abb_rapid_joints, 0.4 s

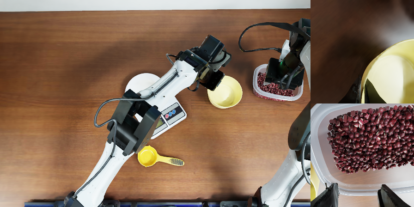R joints -13 119 100 -72 -1 6, 391 -336 102, -1 1 -100, -33 -94 -1, 39. L joints -40 145 124 -42 14 -2, 431 -159 41, 16 -47 -87, -66 -71 25, 6. Camera 29 35 908, 34 1 -94, 0 -100 -1
T_ROB_R: MoveAbsJ [-13.4,119.1,99.7,-72.0,-0.8,6.2], vmax, fine, tool0;
T_ROB_R: g_MoveTo 38.8;
T_ROB_L: MoveAbsJ [-40.2,145.2,123.6,-42.0,14.5,-1.7], vmax, fine, tool0;
T_ROB_L: g_MoveTo 5.8;

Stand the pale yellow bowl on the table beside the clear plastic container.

T_ROB_R: g_MoveTo 39.2;
T_ROB_L: MoveAbsJ [-39.8,145.6,123.4,-41.2,14.7,-1.8], vmax, fine, tool0;
T_ROB_L: g_MoveTo 0.0;
